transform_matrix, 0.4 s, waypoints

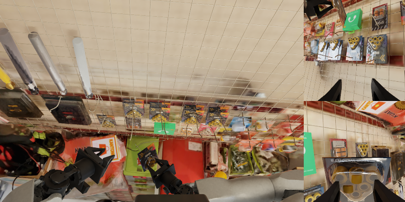R 361 43 378, 69 59 -42, -62 78 8, 42. L 325 196 626, 60 -50 -62, 60 80 -6, 40. Camera 79 53 1434, 49 -1 -87, 0 -100 1
right matrix: -0.376 -0.616 0.692 0.361 -0.206 0.784 0.586 0.043 -0.903 0.077 -0.422 0.378; gripper: 0.042
left matrix: -0.521 0.602 0.604 0.325 0.336 0.796 -0.503 0.196 -0.784 -0.059 -0.618 0.626; gripper: 0.040

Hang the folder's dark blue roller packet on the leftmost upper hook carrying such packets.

right matrix: -0.053 -0.587 0.808 0.382 -0.036 0.809 0.586 0.086 -0.998 0.002 -0.064 0.493; gripper: 0.015
left matrix: -0.317 0.816 0.483 0.339 0.438 0.578 -0.689 0.172 -0.841 -0.006 -0.541 0.620
